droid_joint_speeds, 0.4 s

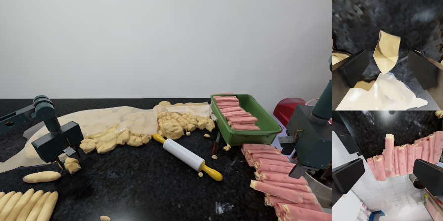R joints -28 49 61 -113 83 136 -14, 413 -365 212, 0 -1 -100, 95 -32 0, 80. L joints -139 -48 146 -103 -62 101 71, 536 417 55, -1 2 -100, -86 50 2, 62. Torso joints 28. Base. Camera 100 0 601, 83 1 -55, 2 -100 0

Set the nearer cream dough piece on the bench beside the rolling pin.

[0.00, 0.00, 0.00, 0.00, 0.00, 0.00, 0.00, 0.00, 0.09, 0.00, 0.01, 0.01, 0.07, -0.09, 0.01, 0.24, 0.000, 0.000, 0.000, 0.000]
